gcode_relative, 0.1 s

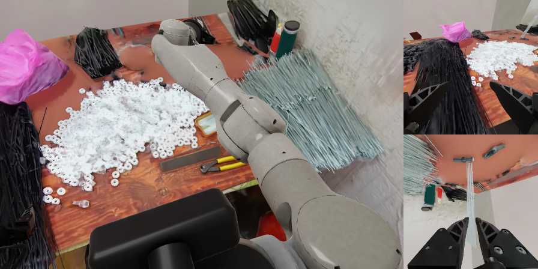R 752 -294 258, 70 -56 -44, 64 77 5, 16. L 359 312 156, 79 -19 -58, -25 -97 -2, 82. Camera -14 7 846, 52 -23 -82, -34 -94 4

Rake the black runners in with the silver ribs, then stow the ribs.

T1 G91 G1 X1.9 Y8.8 Z-0.6 A-1.6 B2.3 C2.5 S0.0
